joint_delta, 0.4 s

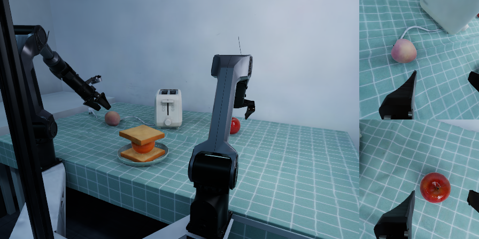R joints 6 127 -107 12 45 -21, 551 -197 93, 47 17 -87, 35 -94 0, 99. L joints 32 85 -48 -51 53 75, 316 333 121, 52 -38 -77, -32 -92 23, 99. Camera -426 -435 371, 85 44 -29, 46 -89 0

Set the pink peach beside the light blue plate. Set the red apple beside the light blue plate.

R500500500500500500501 L491597408533467580501
